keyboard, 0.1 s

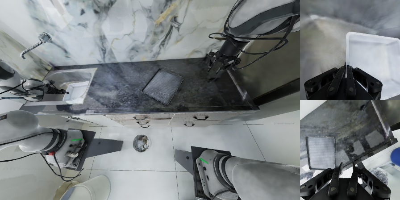R 341 377 372, 0 100 0, 86 0 -51, 40. L -1038 777 530, 22 91 34, 96 -26 10, 5. Camera 659, -6 89 46, 100 7 0

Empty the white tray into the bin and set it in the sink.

L> x5
